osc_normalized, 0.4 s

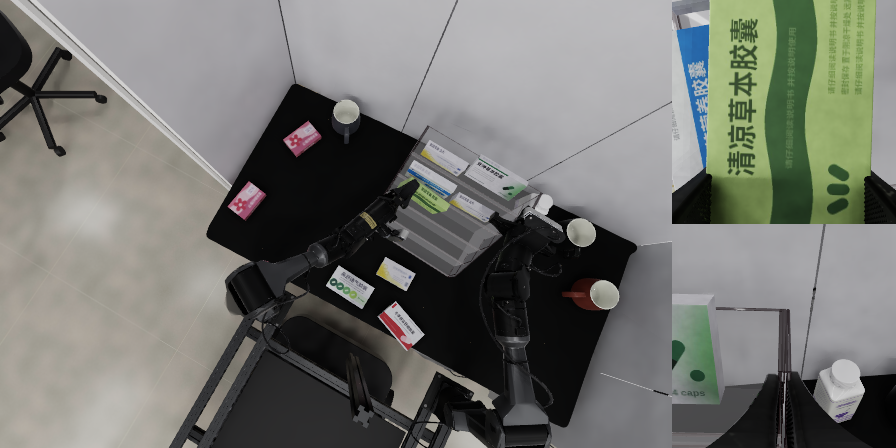R 477 -159 313, 90 -8 -42, -9 -100 0, 2. L 433 99 220, 93 -36 -10, -2 23 -97, 65. Camera 136 145 1065, 15 8 -98, 47 -88 0

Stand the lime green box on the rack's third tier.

[0.000, 0.000, 0.000, 0.000, 0.000, 0.000, 1.00, -0.014, 0.000, -0.049, 0.004, 0.065, -0.006, -0.62]
